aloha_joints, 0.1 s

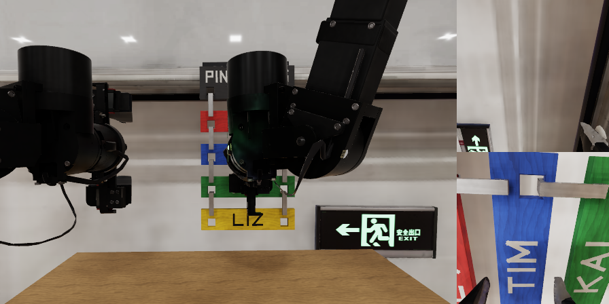R joints 45 121 52 67 45 91, 433 -38 103, 100 1 -6, -6 -2 -100, 47. L joints -31 111 31 80 -30 -90, 416 151 112, 100 -1 -2, 2 0 100, 87. Camera -34 -12 114, 100 1 -2, 1 -100 -1
[-0.533, 1.940, 0.547, 1.401, -0.526, -1.562, 0.99, 0.783, 2.121, 0.911, 1.174, 0.787, 1.585, 0.53]

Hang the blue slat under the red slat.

[-0.533, 1.940, 0.547, 1.401, -0.526, -1.562, 0.99, 0.768, 2.063, 0.770, 1.258, 0.779, 1.592, 0.98]
